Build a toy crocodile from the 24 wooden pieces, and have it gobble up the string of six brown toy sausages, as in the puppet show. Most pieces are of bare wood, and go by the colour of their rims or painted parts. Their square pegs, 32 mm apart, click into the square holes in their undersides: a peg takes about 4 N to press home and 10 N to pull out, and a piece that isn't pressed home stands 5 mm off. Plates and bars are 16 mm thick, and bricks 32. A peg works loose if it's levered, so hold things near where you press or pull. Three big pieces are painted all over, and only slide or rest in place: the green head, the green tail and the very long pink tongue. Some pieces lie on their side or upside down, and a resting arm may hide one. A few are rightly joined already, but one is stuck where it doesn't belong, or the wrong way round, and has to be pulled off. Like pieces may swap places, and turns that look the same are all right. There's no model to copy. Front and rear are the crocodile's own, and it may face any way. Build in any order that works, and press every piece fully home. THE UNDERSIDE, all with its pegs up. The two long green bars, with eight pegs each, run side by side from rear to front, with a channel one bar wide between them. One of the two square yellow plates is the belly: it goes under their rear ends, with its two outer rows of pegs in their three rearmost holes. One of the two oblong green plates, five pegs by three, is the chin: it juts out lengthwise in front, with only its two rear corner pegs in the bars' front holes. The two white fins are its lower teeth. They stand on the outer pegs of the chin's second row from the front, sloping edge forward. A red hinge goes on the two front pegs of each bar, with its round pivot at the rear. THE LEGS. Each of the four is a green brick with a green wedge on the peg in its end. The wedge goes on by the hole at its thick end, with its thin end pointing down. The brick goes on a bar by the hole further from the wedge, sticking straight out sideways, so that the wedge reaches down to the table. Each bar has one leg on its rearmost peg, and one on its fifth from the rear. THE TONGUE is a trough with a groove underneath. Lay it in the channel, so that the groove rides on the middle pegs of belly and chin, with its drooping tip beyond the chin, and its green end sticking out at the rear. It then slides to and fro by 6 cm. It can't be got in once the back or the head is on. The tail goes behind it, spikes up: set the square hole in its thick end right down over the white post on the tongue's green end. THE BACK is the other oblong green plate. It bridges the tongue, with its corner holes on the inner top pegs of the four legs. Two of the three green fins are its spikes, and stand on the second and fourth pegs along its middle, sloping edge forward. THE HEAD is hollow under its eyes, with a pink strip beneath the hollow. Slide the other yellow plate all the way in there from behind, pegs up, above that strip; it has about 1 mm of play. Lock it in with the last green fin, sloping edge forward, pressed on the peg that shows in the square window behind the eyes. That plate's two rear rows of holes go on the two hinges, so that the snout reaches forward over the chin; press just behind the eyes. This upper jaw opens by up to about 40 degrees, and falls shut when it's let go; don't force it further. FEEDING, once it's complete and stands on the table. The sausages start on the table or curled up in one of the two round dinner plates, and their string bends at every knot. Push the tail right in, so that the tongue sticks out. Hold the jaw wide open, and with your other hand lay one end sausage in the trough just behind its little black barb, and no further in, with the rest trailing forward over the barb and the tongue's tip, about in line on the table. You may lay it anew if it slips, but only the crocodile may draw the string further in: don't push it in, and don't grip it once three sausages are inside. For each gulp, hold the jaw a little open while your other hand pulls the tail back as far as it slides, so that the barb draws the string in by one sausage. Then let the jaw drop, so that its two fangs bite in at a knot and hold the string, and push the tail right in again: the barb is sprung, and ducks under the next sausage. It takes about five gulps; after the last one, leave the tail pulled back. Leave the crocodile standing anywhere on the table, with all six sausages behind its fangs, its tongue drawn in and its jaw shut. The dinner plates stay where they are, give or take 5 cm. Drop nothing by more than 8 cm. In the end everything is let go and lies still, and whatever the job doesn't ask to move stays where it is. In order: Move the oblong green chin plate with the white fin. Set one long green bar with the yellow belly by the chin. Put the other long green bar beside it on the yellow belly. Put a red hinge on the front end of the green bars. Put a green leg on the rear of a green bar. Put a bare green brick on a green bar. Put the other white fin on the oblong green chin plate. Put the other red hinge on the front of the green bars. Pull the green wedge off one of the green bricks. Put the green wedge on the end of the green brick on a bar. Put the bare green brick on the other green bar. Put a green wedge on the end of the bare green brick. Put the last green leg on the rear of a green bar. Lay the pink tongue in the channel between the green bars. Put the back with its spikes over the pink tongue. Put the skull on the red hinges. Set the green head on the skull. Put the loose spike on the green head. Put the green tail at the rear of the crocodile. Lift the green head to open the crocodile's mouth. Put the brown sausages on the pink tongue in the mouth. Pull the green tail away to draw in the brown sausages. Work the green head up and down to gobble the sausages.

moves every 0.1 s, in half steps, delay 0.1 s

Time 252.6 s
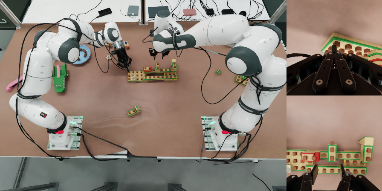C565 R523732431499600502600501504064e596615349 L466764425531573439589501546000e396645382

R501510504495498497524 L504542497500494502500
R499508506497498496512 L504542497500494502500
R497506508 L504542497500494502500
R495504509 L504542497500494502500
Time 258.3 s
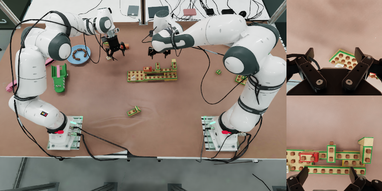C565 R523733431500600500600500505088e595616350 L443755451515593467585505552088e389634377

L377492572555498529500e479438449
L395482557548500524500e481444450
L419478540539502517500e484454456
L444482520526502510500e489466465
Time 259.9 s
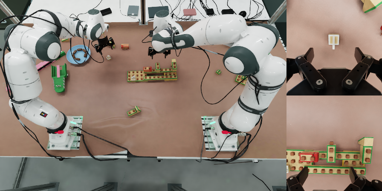C565 R523733431500600500600500505088e595616350 L423753464500600500585500552088e386624369

hold
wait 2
L500524502500498500460
L502546502500496500460
L503566504500496500460
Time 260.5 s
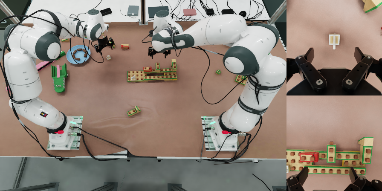C565 R523733431500600500600500505088e595616350 L423754463500600500585500553072e386624369

L503582508500498500460
L506580511500498498475
L508572513500498498486
L510550513
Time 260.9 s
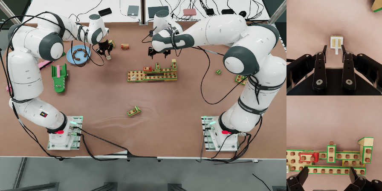C565 R523733431500600500600500505088e595616350 L422763462499600500585501553032e387627372

L512530514
L512516514
L514510516
L514508516
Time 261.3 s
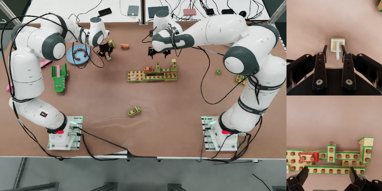C565 R523733431500600500600500505088e595616350 L422765462499600500584501553032e388629373

L514508516
L512510514499498496468
L512512510500500498468
L509512505498500498469
L508508501498500498484
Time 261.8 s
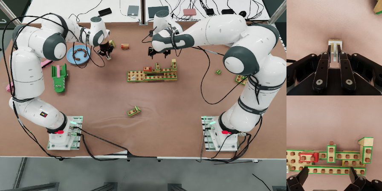C565 R523733431500600500600500505088e595616350 L423766464499600500584501553006e388630374

L504504499498498498494
L501504496498498498494
L501504496498498498494
L501504496
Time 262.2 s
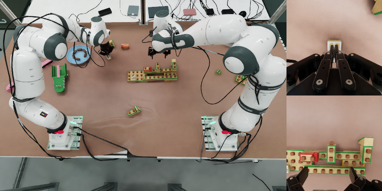C565 R523733431500600500600500505088e595616350 L423766464499600500584500554006e388630374

L501504496
L501504496
L501504494
L501492494
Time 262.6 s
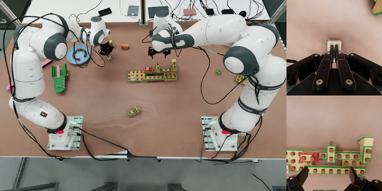C565 R523733431500600500600500505088e595616350 L423766464500600500584500555006e388630374

L501478494
L501436494
L499394496
L498354498
L493326495
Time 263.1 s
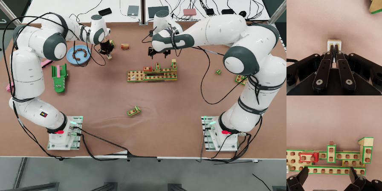C565 R523733431500600500600500505088e595616350 L425760465500600499584501554006e387628372

L488360490
L484406488
L482452486
L480482487
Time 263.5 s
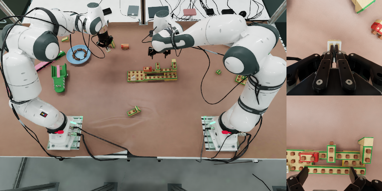C565 R523733431500600500600500505088e595616350 L426743465501600499584499554006e385622367

L480490487
L480488489
L483486492
L485484494
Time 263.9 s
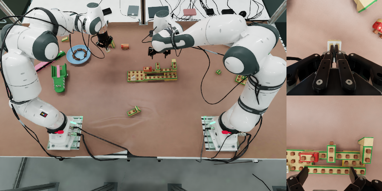C565 R523733431500600500600500505088e595616350 L425744464501600498584500554006e385622366

L487484496
L492486497
L494492499
hold
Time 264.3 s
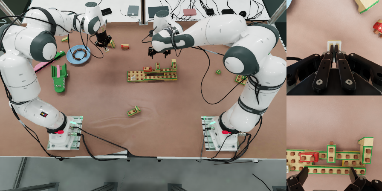C565 R523733431500600500600500505088e595616350 L423741464501600499584500555006e384620365

L500504502
L502506502
L503506504
L503504506
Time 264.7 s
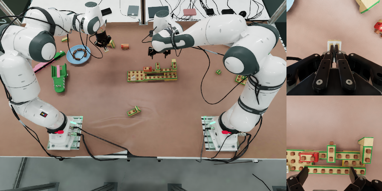C565 R523733431500600500600500505088e595616350 L423741463500600499584501554006e384620365

L503504506
L501504506
L501504506
L501504504
L503504504
L503504504
L503504504
L503504504
L501502504
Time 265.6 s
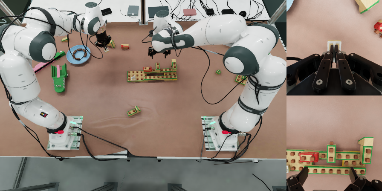C565 R523733431500600500600500505088e595616350 L423742463500600500584500554006e384620365

hold
L501498504
L503498504
L503498504
L504500501e500500500
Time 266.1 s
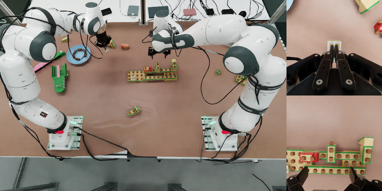C565 R523733431500600500600500505088e595616350 L423742464500600500584500554006e384620365

L512504496502496500494e504500497
L525508490504488497494e507498495
L542514482506480497494e511498490
L555518472507474495494e516496486
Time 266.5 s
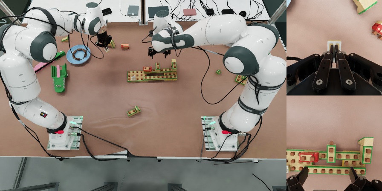C565 R523733431500600500600500505088e595616350 L426742464500600502581499558006e385621365

L565524458509468495494e517492479
L572526449509462493494e519490475
L576526441509458491494e520488471
L578526434510454488494e520486467
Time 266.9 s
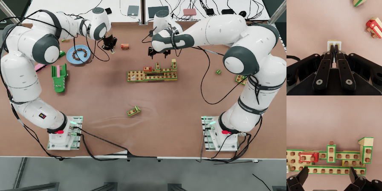C565 R523733431500600500600500505088e595616350 L438746459503600507569493572006e389621363

L579524428510450486494e519484465
L578522420510448482494e517484461
L573518415507448481494e514482460
L568512410507448479494e512480456
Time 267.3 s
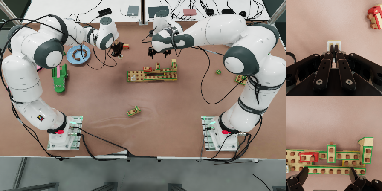C565 R523733431500600500600500505088e595616350 L454751451508599514547484587006e394621359

L561508406505448479494e508478454
L553502406503448477494e505476453
L545498407501452478494e499476454
L536494410499456478494e496474454
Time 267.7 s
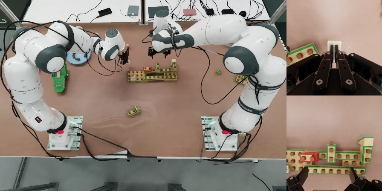C565 R523733431500600500600500505088e595616350 L467755439514597520520477595006e398621356

L526490415499460478494e492474457
L515488423497464480494e488474459
L507486432497468482494e487474464
L498484444496474486494e483476468
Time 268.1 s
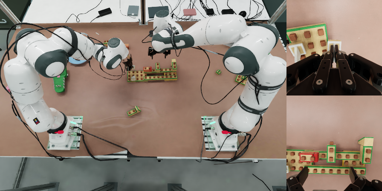C565 R523733431500600500600500505088e595616350 L475756429520595523500476597006e400620352

L490482457497482490494e482478472
L482482470497488494494e479478479
L477482481497492496494
L475482483498494498494
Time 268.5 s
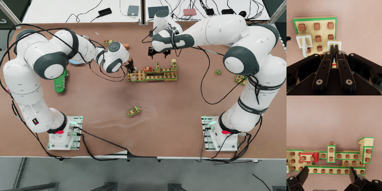C565 R523733431500600500600500505088e595616350 L477756426521595524493477597006e401619350

L476482485
L475482483
L479484483
L484488486
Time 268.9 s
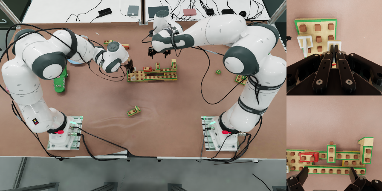C565 R523733431500600500600500505088e595616350 L475755425521595524492477597006e399618349

L491494491
L497500496
L502504500
L505506503
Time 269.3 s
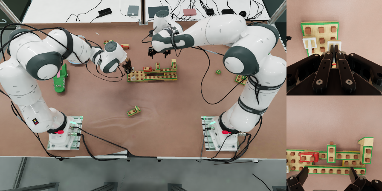C565 R523733431500600500600500505088e595616350 L473753423521595524491477597006e397616348

L507506503
L507506503
L507506503
L507506503
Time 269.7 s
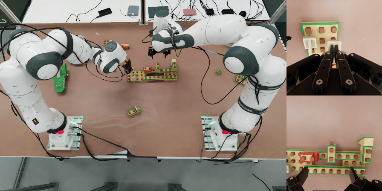C565 R523733431500600500600500505088e595616350 L473753423522595524491478597006e397617348

L507506503
L507506505
L505506505
L505504505
L505504505
L505502505
L503500504
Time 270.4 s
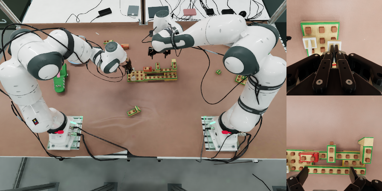C565 R523733431500600500600500505088e595616350 L474754423521595524491478597006e398617348

hold
hold
hold
hold
Re500500500
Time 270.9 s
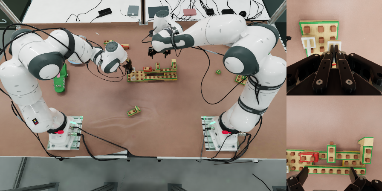C565 R523733431500600500600500505088e595616350 L474754424522595524491478597006e398617349

R502500498498498500500e502500500
R504502497496494503500e502500502
R505504495494490503500e504500501
R509508493493484505500e505500503
R513510490491480505500e507498503
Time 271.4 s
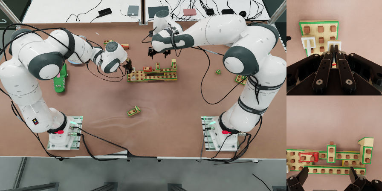C565 R523734431501600500600499508088e595616350 L474754424522595524491478597006e398617349

R514512488489476508500e509498505
R518514483487472510500e513496504
R522516481485470510500e515496504
R525516476486466512500e517494504
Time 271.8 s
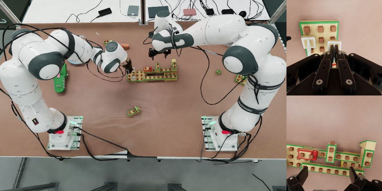C565 R524736431499600497598502520088e595616351 L474754424522595524491478597006e398617349

R525516474484464514500e519494503
R524516472484462516500e521494503
R524516470484460518500e523492503
R526514468485456520500e523492503
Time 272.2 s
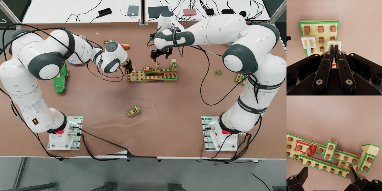C565 R527739429495599491593509537088e596616352 L474754424522595524491478597006e398617349

R523514466485454522500e525492503
R523512464485454524500e525490503
R523510462488454526500e527490502
R523510462488452528500e528490500
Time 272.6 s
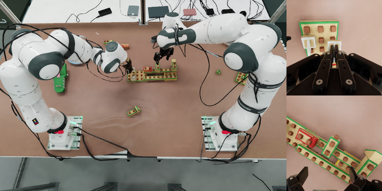C565 R530742427489598483581519556088e597616353 L474754424522595524491478597006e398617349

R523508460490452530500e528490500
R523504460490452532500e528488498
R521502461493452533500e530488498
R521500461495452535500e530488496
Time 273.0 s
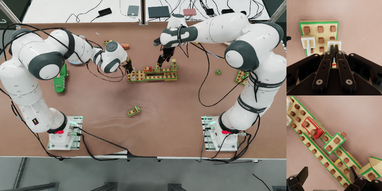C565 R533745424481595476562530572088e599616355 L474754424522595524491478597006e398617349

R521498461497452537500e532486495
R521496461497452539500e531486494
R521494461499454538500e531486494
R519492461502454540500e533484491
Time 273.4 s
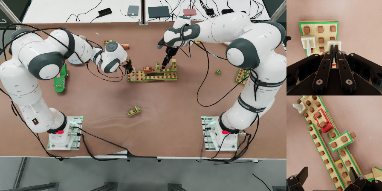C565 R535747422473592470538538584088e601617356 L474754424522595524491478597006e398617349

R517490463506456540500e533484491
R517488463508456541500e533484489
R517486463508458541500e533482487
R517484465510460541500e532482485
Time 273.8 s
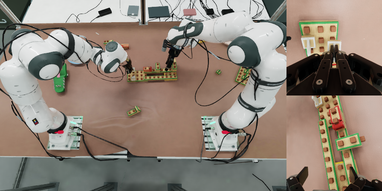C565 R537749420464587466511539591088e603617357 L474754424522595524491478597006e398617349

R517482465512464541500e532482485
R516480467514466540500e532482483
R516478467516466538500e532480481
R514478468516468538500e532480481
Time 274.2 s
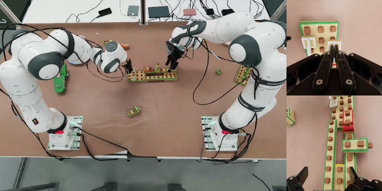C565 R539750419456583465487533593088e605616358 L474754424521595524491478597006e398617348

R512476470517470536500e532482481
R512476470517472536500e530482482
R512476472517476534500e529482480
R512476474517478532500e527482480
